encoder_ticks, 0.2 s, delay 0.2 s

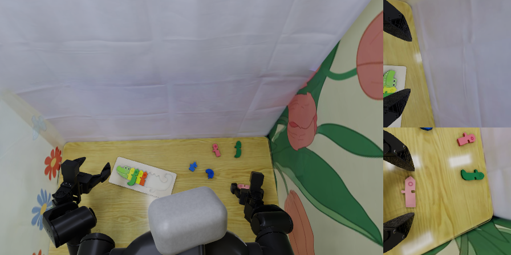R joints 33 -5 -11 -140 -34 70 -25, 280 -279 17, 50 -10 -86, -21 -98 0, 84. L joints 21 10 29 -153 -14 74 -55, 371 346 214, 77 -20 -61, -25 -97 0, 92. Camera 75 -6 1280, 37 -3 -93, -3 -100 1
2421,1996,1926,449,1663,2846,1761,84,2283,2167,2378,308,1894,2888,1428,92

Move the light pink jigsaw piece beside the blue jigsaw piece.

2427,1969,1934,470,1630,2822,1737,81,2288,2175,2384,306,1928,2891,1453,92
